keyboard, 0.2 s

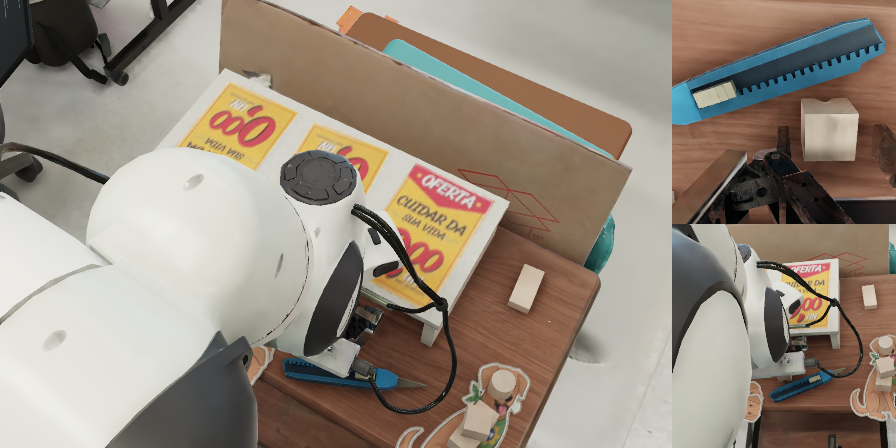R -13 941 407, 0 100 0, -90 0 44, 55. Camera 962, 0 86 51, 100 0 0

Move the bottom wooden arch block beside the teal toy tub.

> a5 r22 z3
